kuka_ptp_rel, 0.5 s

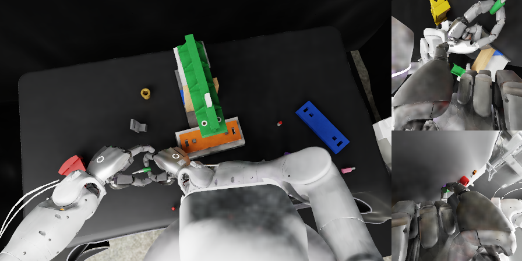R joints 63 -6 -25 76 -80 -37 -26, 328 190 45, -6 65 -76, -100 -8 1, 8, tips -37 -89 190, -39 -108 194, -22 -78 94, -2 -80 88, 17 -86 79. L joints 34 -78 22 108 -90 -17 18, 323 174 165, -6 -65 -75, 98 -19 9, 72, tips -61 56 192, -62 143 193, -27 82 91, -7 83 86, 12 89 76. Camera 188 52 1101, 23 -3 -97, -13 -99 0

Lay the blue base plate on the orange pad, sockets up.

R: PTP_REL {A1 -0.29, A2 1.51, A3 -0.50, A4 -1.92, A5 -0.33, A6 -0.53, A7 -0.22}
R: GRIP(3.8)
L: GRIP(74.3)
